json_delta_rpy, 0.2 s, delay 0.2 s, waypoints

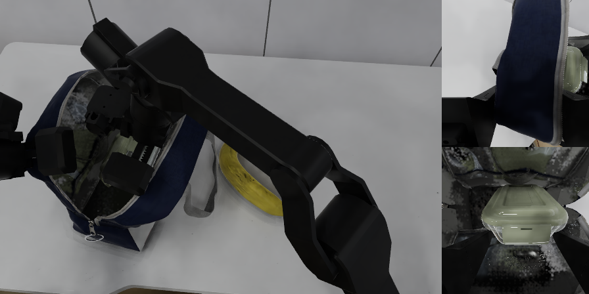R 325 91 150, 20 25 -95, 96 -26 13, 82. L 296 227 162, 58 -33 -75, -6 -93 36, 47. Camera -32 -49 673, 57 3 -82, 6 -100 0

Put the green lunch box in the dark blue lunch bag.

{"right": {"position": {"x": 0.4, "y": 2.0, "z": -7.8}, "rotation": {"roll": -0.4, "pitch": 0.3, "yaw": -0.2}, "grip": 0.49}, "left": {"position": {"x": -0.4, "y": -0.3, "z": 0.0}, "rotation": {"roll": 0.0, "pitch": 0.1, "yaw": -0.2}, "grip": 0.46}}
